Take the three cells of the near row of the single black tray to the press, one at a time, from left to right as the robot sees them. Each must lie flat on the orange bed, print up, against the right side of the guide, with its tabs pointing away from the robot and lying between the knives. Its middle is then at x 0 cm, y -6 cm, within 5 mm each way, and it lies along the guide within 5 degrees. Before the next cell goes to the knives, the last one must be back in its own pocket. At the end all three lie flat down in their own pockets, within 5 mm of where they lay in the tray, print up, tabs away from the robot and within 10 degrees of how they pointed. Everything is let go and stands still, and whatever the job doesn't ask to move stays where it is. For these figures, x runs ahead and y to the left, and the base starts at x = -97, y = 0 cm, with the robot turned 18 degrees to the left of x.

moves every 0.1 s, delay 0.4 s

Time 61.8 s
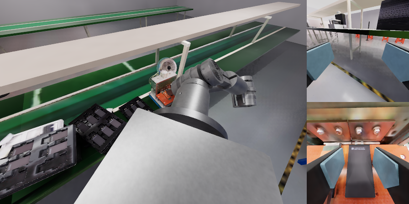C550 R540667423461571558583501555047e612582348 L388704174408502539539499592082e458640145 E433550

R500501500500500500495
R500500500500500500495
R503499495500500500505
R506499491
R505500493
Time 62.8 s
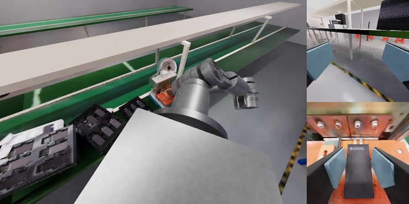C550 R543667421461571558584500555041e613582344 L388704174408502539539499592082e458640145 E433550

R502490499
R502489499
R502489498
R502489498
R502489499
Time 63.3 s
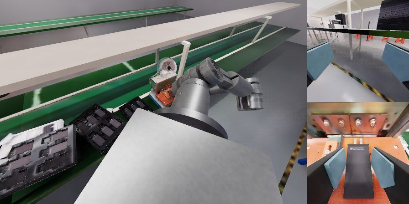C550 R544664418461571558583500555041e615579342 L388704174408502539539499592082e458640145 E433550

R501494499
hold
hold
hold
R491499492500498501500e500502497
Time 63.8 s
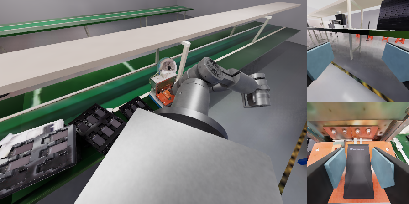C550 R545659417461571558583500555041e616575341 L388704174408502539539499592082e458640145 E433550

R469492472500492504500e501502494
R448483451500487508500e502500492
R443475441500486510500e502499490
R450472446500488510500e502499490
R469480465500493508500e501499493
R489493487500497503500e501500497
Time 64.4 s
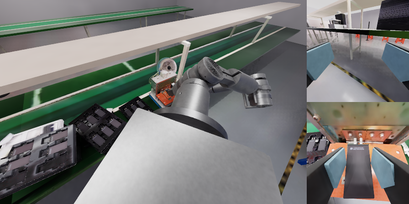C550 R532654406450568554577505564041e616574340 L388704174408502539539499592082e458640145 E433550

R499500498
hold
hold
hold
R500504500499501500500e499504499
